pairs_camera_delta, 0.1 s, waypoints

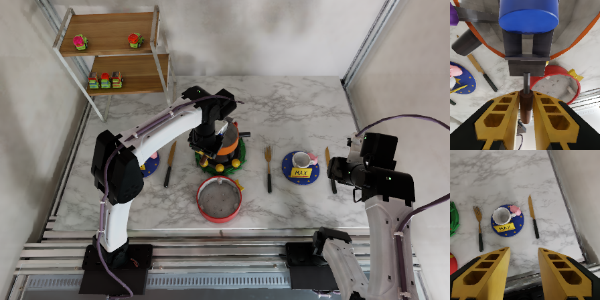R 338 56 725, 11 -4 99, 97 20 -10, 37. L -58 11 811, -2 51 86, 91 37 -20, 16. Camera 850, 1 -50 -86

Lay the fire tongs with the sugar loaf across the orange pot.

R: position x=-1 y=+0 z=+0 rotation rx=-0.7 ry=+0.2 rz=+0.3 grip=+1 | L: position x=-1 y=+1 z=+5 rotation rx=+0.4 ry=+0.1 rz=+0.1 grip=-6
